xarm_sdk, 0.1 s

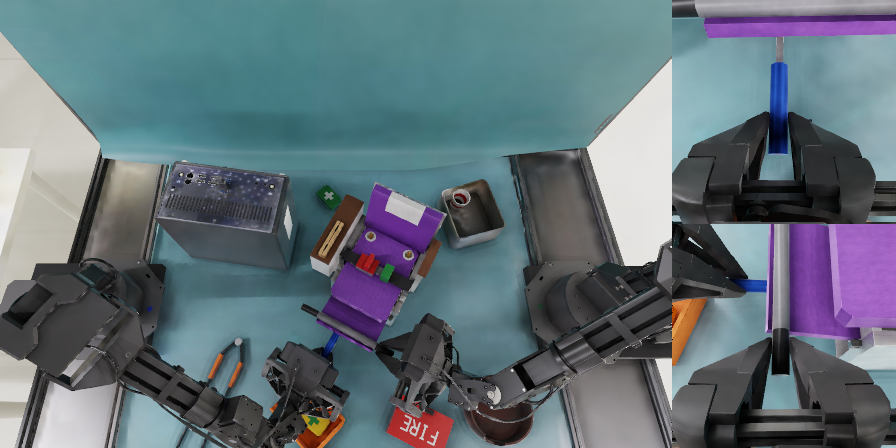R -92 -70 114, 35 68 -65, 89 -46 0, 12. L -91 40 51, 66 -38 -65, -50 -87 0, 14. Camera -189 14 860, 42 1 -91, 1 -100 0
right.set_servo_cartesian([-92.0, -70.3, 114.5, -180.0, -49.7, 62.7])
right.set_gripper_position(137)
left.set_servo_cartesian([-91.3, 39.6, 50.8, -179.9, -49.6, -30.2])
left.set_gripper_position(161)

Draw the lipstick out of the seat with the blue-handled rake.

right.set_servo_cartesian([-92.2, -67.5, 116.4, -179.6, -49.7, 62.4])
right.set_gripper_position(75)
left.set_servo_cartesian([-70.9, 28.8, 45.8, -180.1, -51.3, -29.9])
left.set_gripper_position(0)
